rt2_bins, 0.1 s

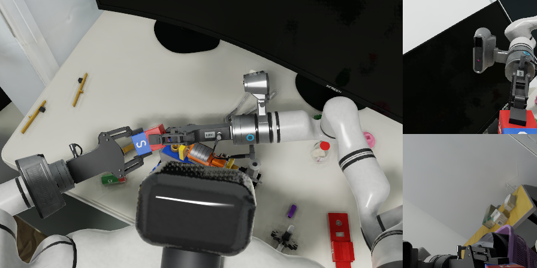R 278 102 256, -15 98 -12, 60 -1 -80, 39. L 263 136 248, 59 -79 -15, -72 -44 -54, 39. Camera -44 -20 981, 42 5 -91, 13 -99 0

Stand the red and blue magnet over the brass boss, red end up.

0 128 128 128 128 128 128 255 128 128 128 128 128 128 255
